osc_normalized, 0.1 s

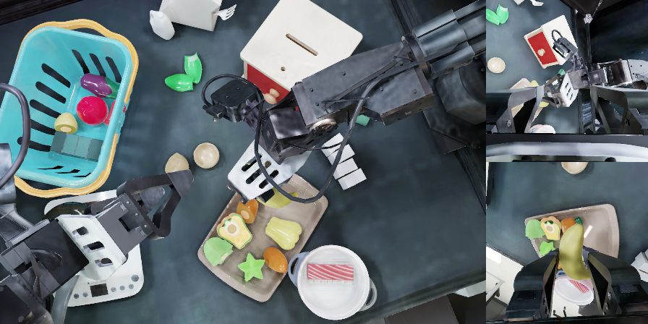R -46 -44 125, -14 28 -95, 39 -86 -32, 28. L -38 61 309, 41 -73 -55, -6 -62 78, 55. Camera -104 3 707, 16 -6 -99, -32 -95 0

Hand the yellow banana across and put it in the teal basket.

[0.032, 0.022, 0.067, 0.071, 0.050, -0.073, 1.00, 0.000, 0.000, 0.000, 0.000, 0.000, 0.000, -0.74]
